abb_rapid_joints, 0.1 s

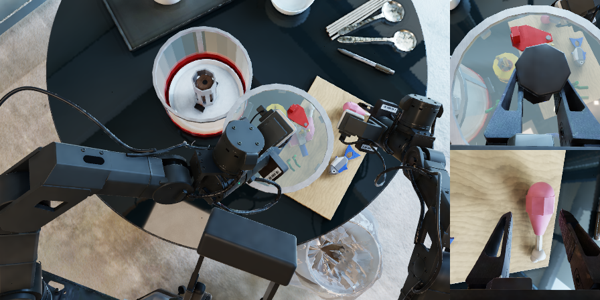R joints 9 124 -108 11 17 -83, 562 -190 46, 46 43 -78, 87 -3 49, 42. L joints -58 102 -79 -13 32 9, 410 -24 246, 70 -41 -59, -51 -86 -1, 26. Camera 239 19 960, 15 6 -99, 34 -94 0
T_ROB_R: MoveAbsJ [9.4,123.8,-107.7,11.0,17.1,-83.1], vmax, fine, tool0;
T_ROB_R: g_MoveTo 41.9;
T_ROB_L: MoveAbsJ [-57.5,102.3,-78.6,-13.2,32.2,9.2], vmax, fine, tool0;
T_ROB_L: g_MoveTo 25.7;

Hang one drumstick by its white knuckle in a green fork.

T_ROB_R: MoveAbsJ [10.0,125.4,-109.7,10.7,16.6,-82.6], vmax, fine, tool0;
T_ROB_R: g_MoveTo 43.0;
T_ROB_L: g_MoveTo 0.0;
